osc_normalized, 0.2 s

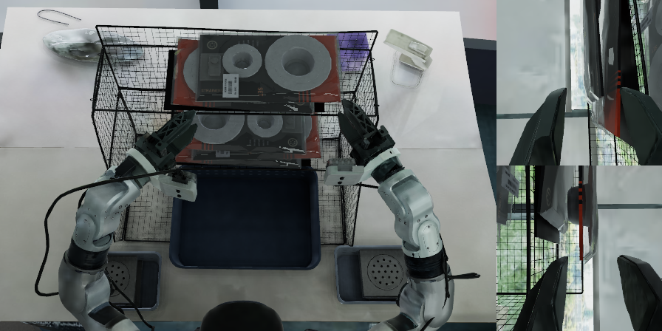R 410 -160 403, 87 49 1, -1 0 100, 39. L 389 89 407, 73 -69 -3, 0 4 -100, 40. Camera -1 4 1147, 39 -1 -92, -1 -100 1

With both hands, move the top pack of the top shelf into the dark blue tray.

[0.052, 0.024, -0.007, 0.000, 0.000, 0.000, 0.02, 0.000, 0.000, 0.000, 0.000, 0.000, 0.000, 0.02]
